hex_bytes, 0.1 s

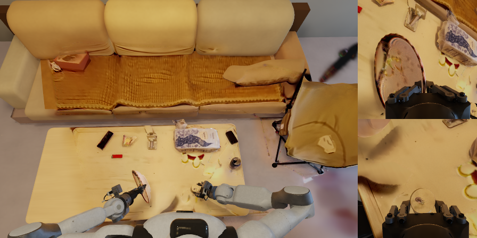R 123 1449 216, -44 86 24, 47 -1 88, 50. L -186 1346 217, 37 79 49, 81 -54 25, 10. Camera 1598, 1 90 44, 100 -1 0

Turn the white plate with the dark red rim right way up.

8008008008008008008EB7F88028038007E7AA6FFF
